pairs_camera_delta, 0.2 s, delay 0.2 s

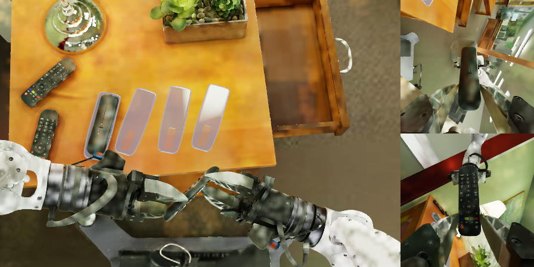R 19 87 922, -92 -38 -6, 30 -61 -74, 42. L -43 125 867, 93 18 31, 36 -54 -76, 42. Camera 1099, 0 -29 -96

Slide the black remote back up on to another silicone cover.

R: position x=+7 y=+3 z=+1 rotation rx=-0.4 ry=-0.3 rz=+0.2 grip=+20 | L: position x=-5 y=-1 z=-1 rotation rx=+0.1 ry=-0.2 rz=-0.1 grip=-42
